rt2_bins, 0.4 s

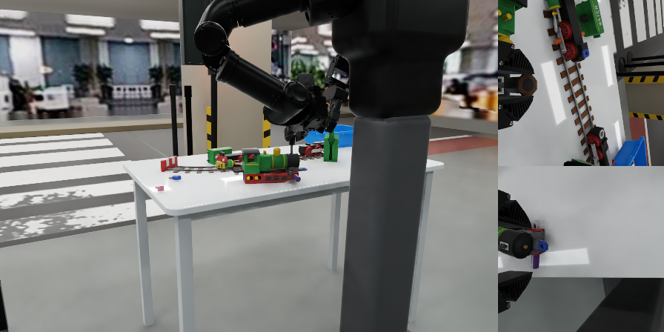R 288 -22 164, -13 41 -90, -98 9 18, 49. L 284 118 160, 83 -27 -48, -32 -95 -2, 24. Camera -729 828 344, 86 -46 -23, -47 -88 0

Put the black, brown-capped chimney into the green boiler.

0 128 128 128 128 128 128 126 128 128 119 128 128 128 255
